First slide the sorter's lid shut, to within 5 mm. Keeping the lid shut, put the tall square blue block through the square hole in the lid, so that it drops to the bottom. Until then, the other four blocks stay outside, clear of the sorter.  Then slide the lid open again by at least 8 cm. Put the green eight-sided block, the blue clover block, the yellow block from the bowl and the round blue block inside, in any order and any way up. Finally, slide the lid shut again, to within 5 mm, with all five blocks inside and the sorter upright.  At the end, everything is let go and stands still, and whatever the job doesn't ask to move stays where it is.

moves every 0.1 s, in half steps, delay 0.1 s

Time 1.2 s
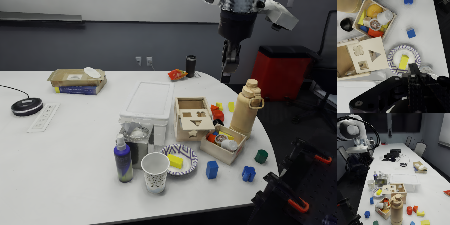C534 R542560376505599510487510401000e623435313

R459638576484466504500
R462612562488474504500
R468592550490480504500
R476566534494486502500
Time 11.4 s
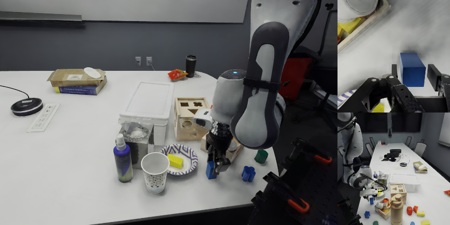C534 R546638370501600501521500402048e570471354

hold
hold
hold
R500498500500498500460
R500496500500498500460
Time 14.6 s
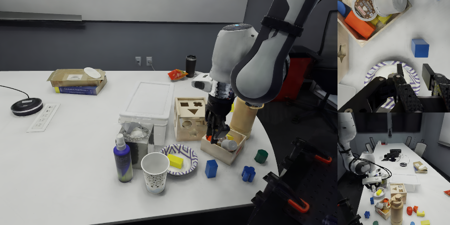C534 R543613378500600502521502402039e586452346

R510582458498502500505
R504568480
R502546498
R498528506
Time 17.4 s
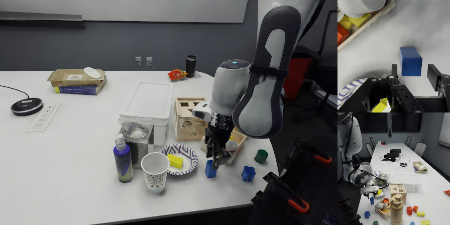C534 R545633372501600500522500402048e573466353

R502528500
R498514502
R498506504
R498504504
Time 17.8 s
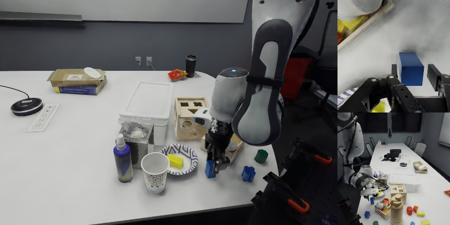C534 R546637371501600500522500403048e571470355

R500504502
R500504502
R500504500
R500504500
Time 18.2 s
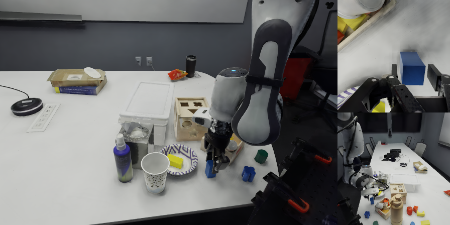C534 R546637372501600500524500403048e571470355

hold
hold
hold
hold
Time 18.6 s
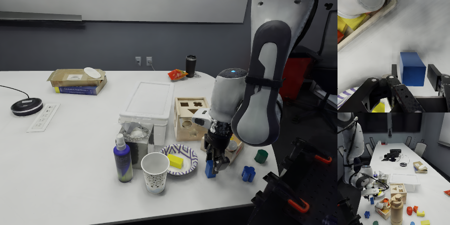C534 R546638372501600500524500403048e571471355

R500500500500502500460
R500498500500502500460
R500498500500502500460
R500498500500502500466
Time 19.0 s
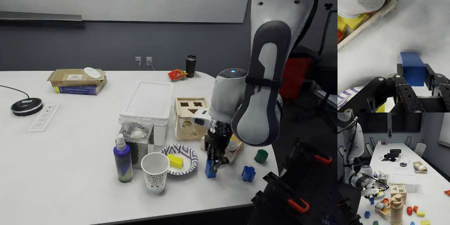C534 R546638372501600500524500403032e571471355

R500498500500502500471
R500498500500502500471
R500498500500502500471
hold
R506486496
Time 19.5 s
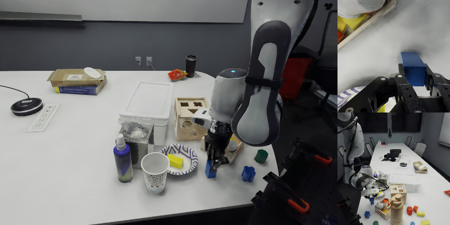C534 R546638372501600500524500403030e571471355

R510474492
R510442492
R510408492
R500368508
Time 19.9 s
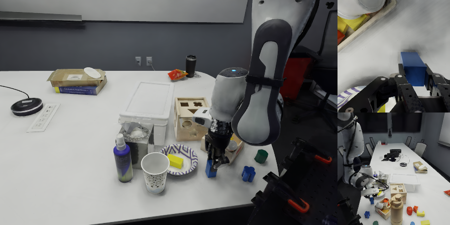C534 R545636372500600500524500403030e572469354

R494340522498504498490
R486334556498506498490
R485338586498508498490
R483364616498508498490
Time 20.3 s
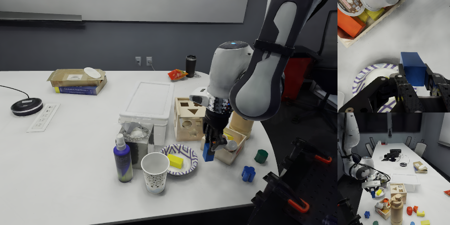C534 R541619377500600501521501402030e582456350

R477390634496508496490
R467422646496508496490
R457444652494508496490
R449462656494506498490
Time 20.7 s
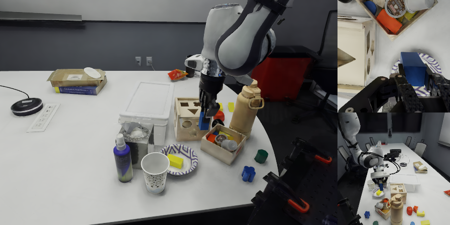C534 R537602398500600503516503401030e592450349

R445476660494506498490
R445490658494506498490
R445498656492506498490
R453508636492506498490
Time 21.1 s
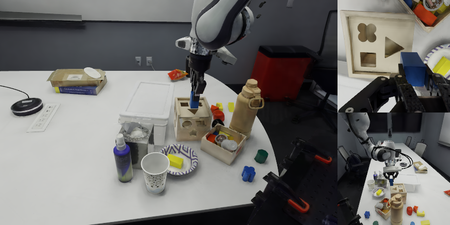C534 R530595420500600503511503401030e591454355

R461514620492504498490
R473530582494502498490
R486542554494500498490
R496546528494500498490
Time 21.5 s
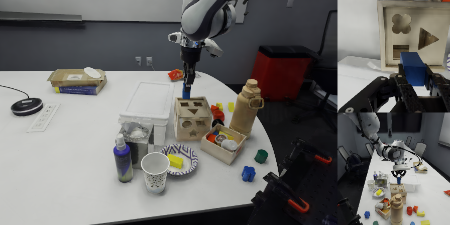C534 R524596436500600502508502400030e588462363

R502546516494500496490
R506530512
R506516512
R506504512
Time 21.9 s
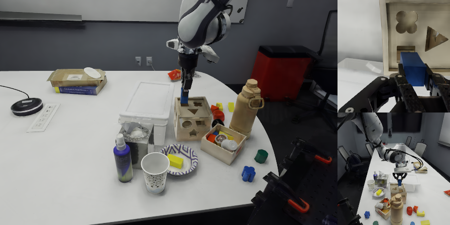C534 R523602437500600501508501400030e586467366

R508500510
R508498510
R510500506
R508502506
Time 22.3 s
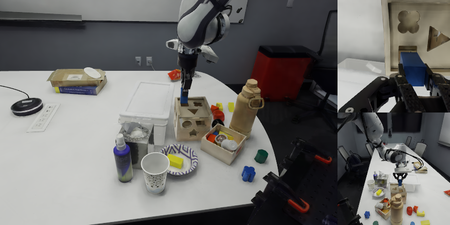C534 R523602438501600501508500400030e585468367

R506502504
R504502500
hold
hold
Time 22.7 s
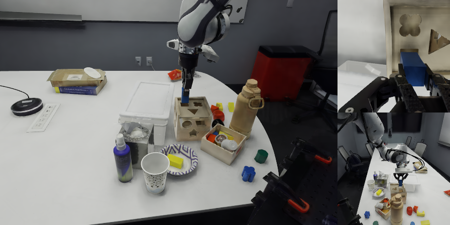C534 R524603439501600500508500400030e586468367

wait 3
R498504496
R498510494
R500510494
R500514496
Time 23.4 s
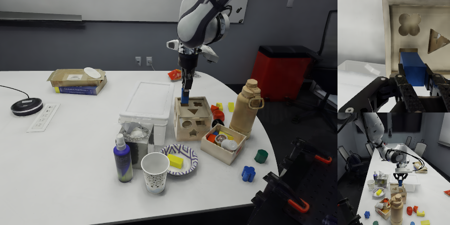C534 R524603438501600499508499400030e586469367

R500516498
R500516500
R498514502
R498514504
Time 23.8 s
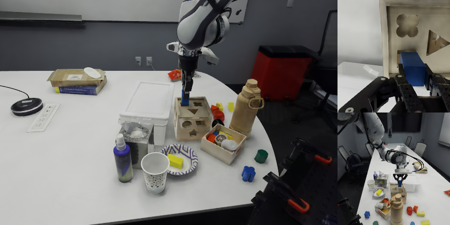C534 R524605438502600498508498400030e585469368

R496512504
R496510506
R496508506
R496508506
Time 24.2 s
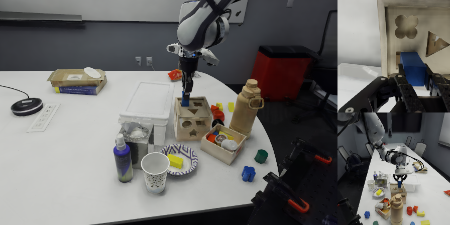C534 R524606437502600498508498400030e585470368

R496508506
R496508506
R496508506
R496508506
R498508504
R500506502
hold
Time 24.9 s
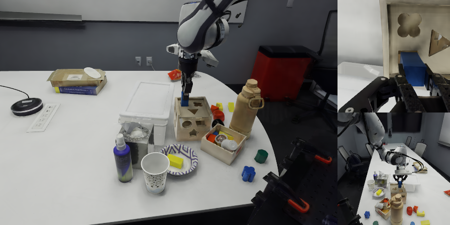C534 R524607438501600499509499400030e585470369

R500494502
R500492502
R500492502
R500492500
R502492500
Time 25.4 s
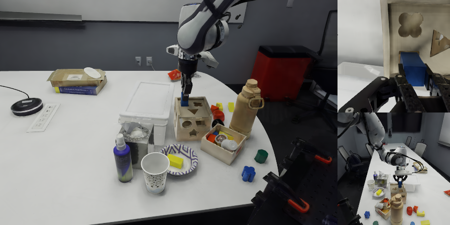C534 R523608438501600500509500400030e585471369

R502492498
R502492498
R502494498500500500514
R502496498500500500511
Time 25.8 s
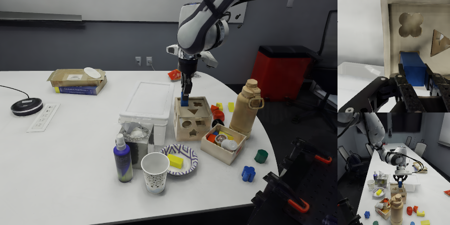C534 R523607438501600500508500400030e585471369

R502498496500500500511
R504500496
R504504494
R504504494
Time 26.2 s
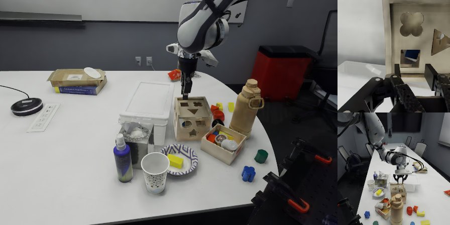C534 R523606439501600500508500400041e585470369

R512510492
R518512490
R534520486
R548526484
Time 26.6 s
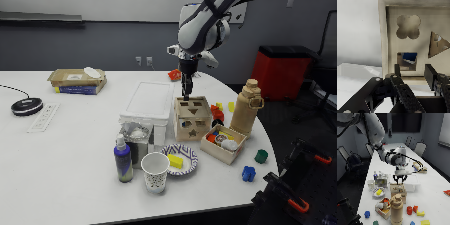C534 R524608437502600499508499400041e585470369

R548530486
R544534488
R530530494
R518526498
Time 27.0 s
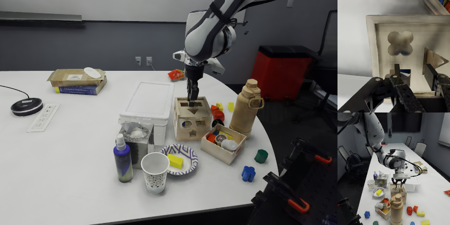C534 R531612434502600499507499400041e586470369

R508518510
R502512522
R500510524
R500510524
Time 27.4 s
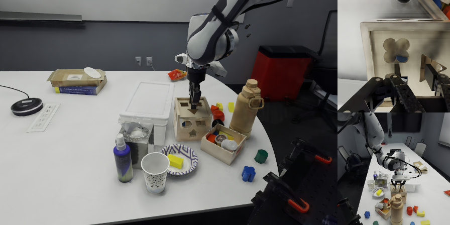C534 R532614433502600499506499400041e587470369

R498510522
R496510520
R496510518
R496510512
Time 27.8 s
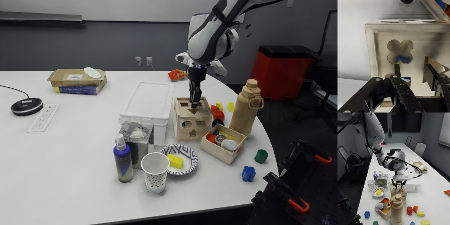C534 R533614435501600500507500400041e587470370

R496510508
R498506504
hold
hold
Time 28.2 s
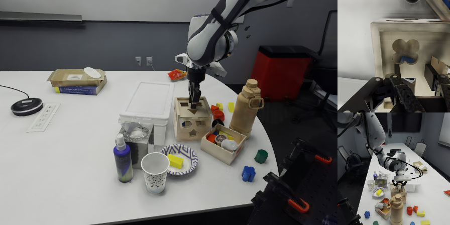C534 R532615437501600500508500400041e587471371

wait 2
R500504486
R500508474
R502506450
R505506426
R507506404
R509506388
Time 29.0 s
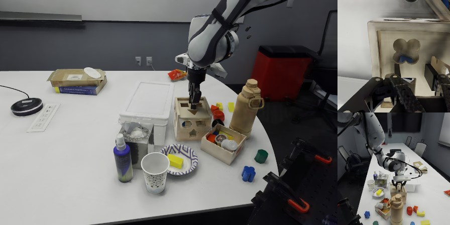C534 R532615434500600501509501400041e587470370

R511506382
R511504382
R513504386
R513504390
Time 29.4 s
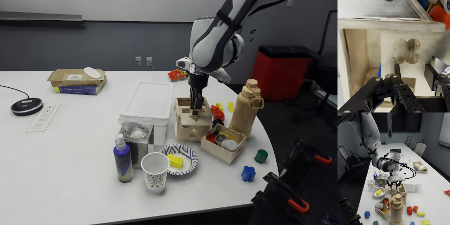C534 R533615423501600501510501401041e586466365

R511504400
R511502412
R511502428
R508502444
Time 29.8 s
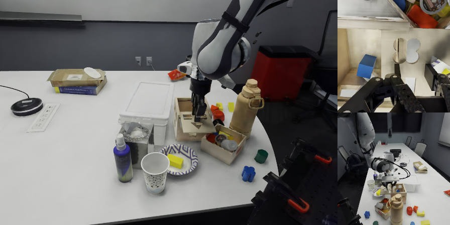C534 R534615412501600500510500401041e586462362

R508502456
R506502466
R506502470
R506502474
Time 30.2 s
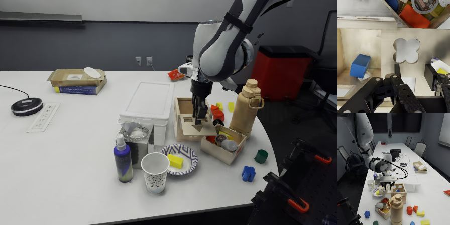C534 R534615409500600501510500401041e586461360

R506502474
R506502474
R506502474
R506502474
R506502474
R506502474
R506502474
R506502474
R506502474
R510490468
R516478464
R508458464498508498500
R500440468498510496500
R460442476496518492500
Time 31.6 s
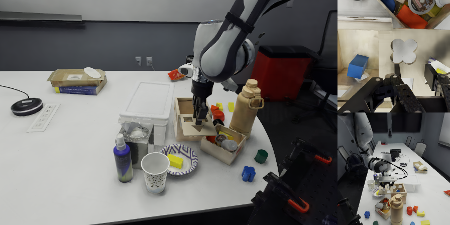C534 R534615408500600500510500400041e586461360

R426452481494524486500
R390482469490534480500
R368510457488542476500
R379538431486550474500
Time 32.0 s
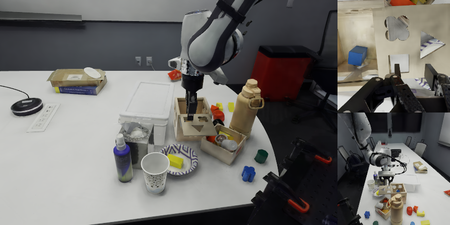C534 R524609406505600498500498400041e583460356

R395558411482552472500
R431582405482552474500
R457598410482550476500
R485602432484544480500
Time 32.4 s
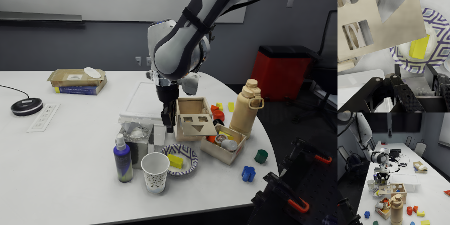C534 R509616393515598489478492403041e572470356

R502600450486538482500
R506576468488528486500
R506552480492522490500
R500522486494516494500
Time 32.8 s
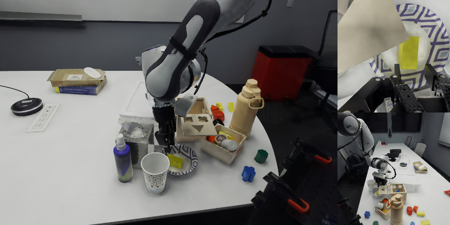C534 R509632386520596481463489408041e565481358

R496502488496512496500
R494490490496510496500
R494486490496508496500
R496488488496508496500
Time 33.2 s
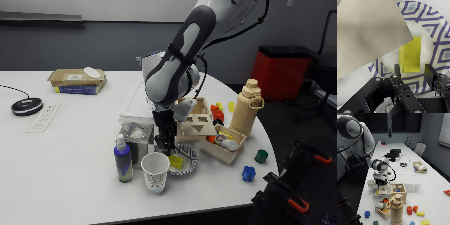C534 R509635386520596480461489409041e564484359

R500490486496508496500
R500490488496506496500
R500492490
R500494496
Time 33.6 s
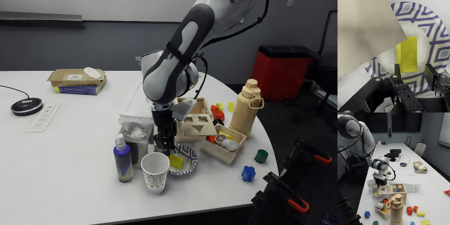C534 R509634384521595477458488410041e564484358

R502496498
R502496500
R504496502
R504496502
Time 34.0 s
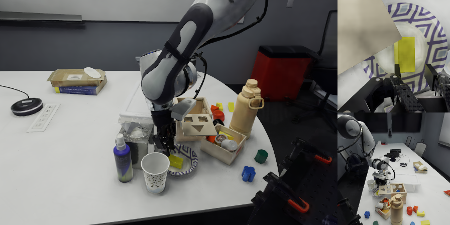C534 R508634384521595477457488410041e564484358

R502496500
hold
hold
hold
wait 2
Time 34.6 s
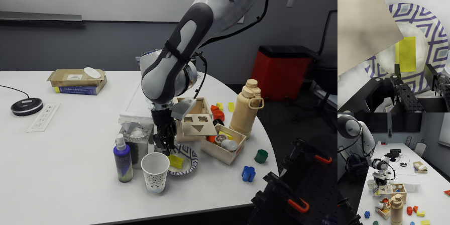C534 R509633384521595477457488410041e564484358

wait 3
R502512500
R502522502
R506542500
R508562498
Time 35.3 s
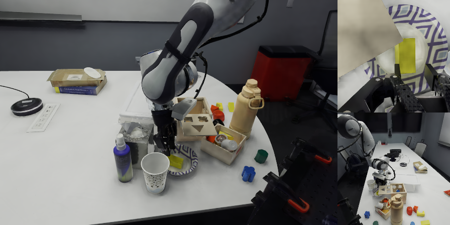C534 R509634384522595477457488410041e564484358

R510566496
R508566496
R502550502
R496536506504500504500
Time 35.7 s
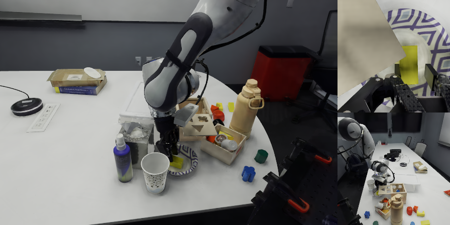C534 R512639382523594476457488411041e563487358

R492524510504500504500
R490520512504500506500
R490518512504500506500
R492518510504500504500
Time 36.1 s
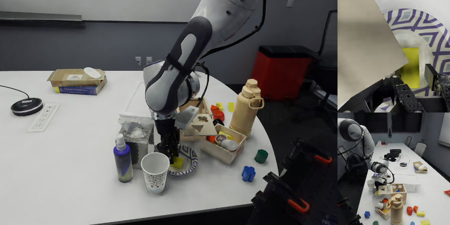C534 R512641381523594476457488411041e562488359

R496518508
R498516506
R498510506
R496504506
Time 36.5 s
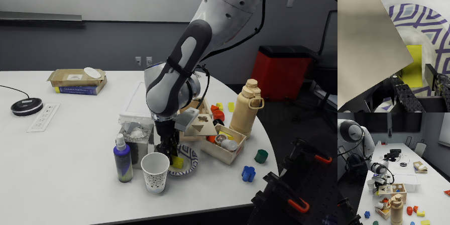C534 R512643382521595477457488411041e562489359

R496500506
R496498504
hold
hold
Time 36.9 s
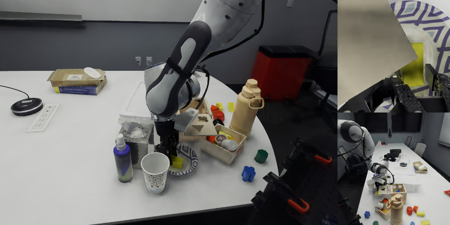C534 R511643383521595477457488411041e562489359

hold
hold
R502500500500498500460
R502498500500498500460
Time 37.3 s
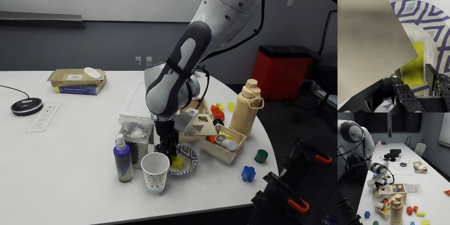C534 R511643383521595477457488411039e562489359

R502498500500498500464
R502498500500498500468
R502498500500498500469
R502496500500500500469
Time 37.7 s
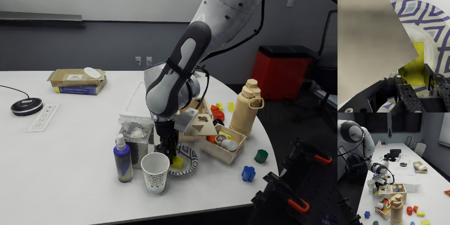C534 R511643383521595478457488410032e562489359

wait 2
R504486498
R506474498
R502448504
R496422510
R498410510498496498490
R500406508498494498490
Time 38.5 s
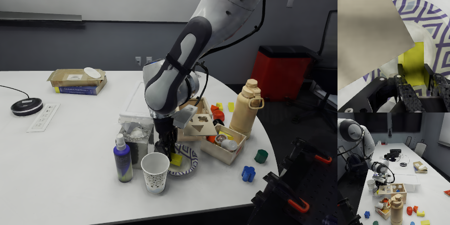C534 R510639384520595478458489410032e563487359

R494392518500482498490
R488382526502472500490
R480372544502460500490
R472370556502450500490
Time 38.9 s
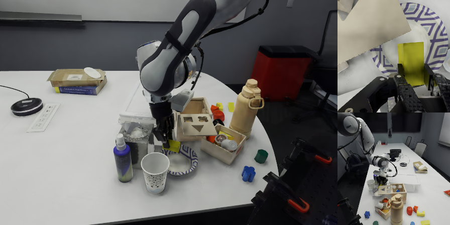C534 R507625388523596482467490406032e565480357

R457384586504438502490
R447404612504426502490
R453430630504422504490
R465452640504422504490
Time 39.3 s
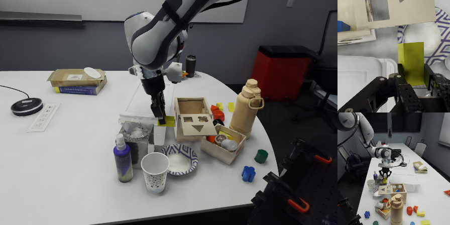C534 R501608402526596494499494400032e567475356

R505470630502424504490
R539480614500428504490
R589482585500426506490
R622478561500422510490
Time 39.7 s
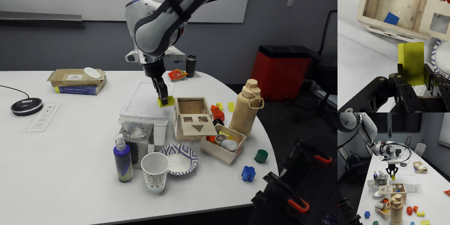C534 R503602422526596506537496407032e570475359

R640476531498430510490
R646470507498438510490
R618480489498452508490
R586492481498464508490
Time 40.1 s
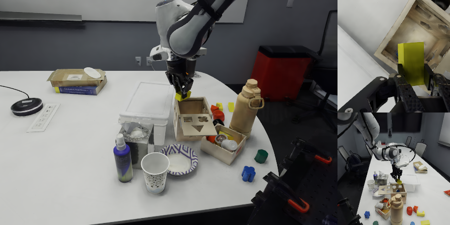C534 R522601434520597514566498425032e580468363

R548506474498476508490
R520516476498482508490
R502512480500488508490
R496504484500494506490
